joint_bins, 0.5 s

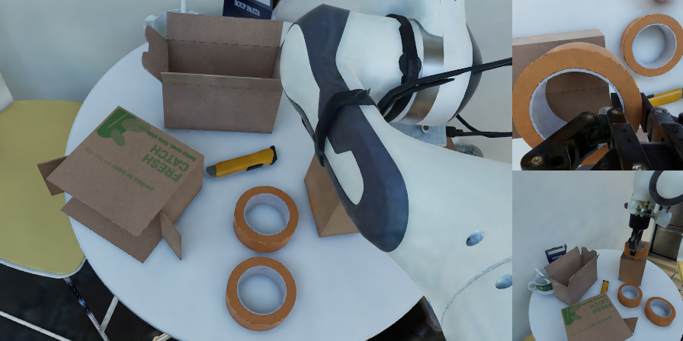R joints -16 -2 12 -110 2 110 -6, 554 -35 212, 1 2 -100, 0 100 2, 19. Camera 152 183 824, 50 -14 -85, -7 -99 12

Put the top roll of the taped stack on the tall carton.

119 140 118 140 126 128 110 0
